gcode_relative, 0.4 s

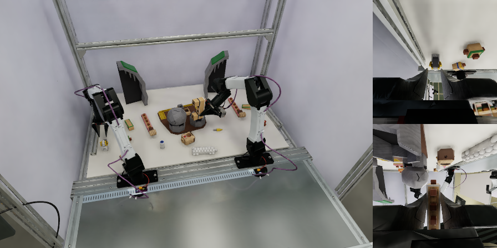R 272 -68 149, -18 72 -66, -97 -25 -1, 31. L 273 479 81, -21 3 -98, -7 -100 -1, 34. Camera -687 178 999, 72 -13 -69, -18 -98 0

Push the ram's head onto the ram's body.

T1 G91 G1 X0.0 Y0.0 Z0.0 A0.0 B0.0 C0.0 S0.0
T2 G91 G1 X-2.3 Y-1.2 Z-18.2 A-0.1 B0.7 C-0.5 S32.7
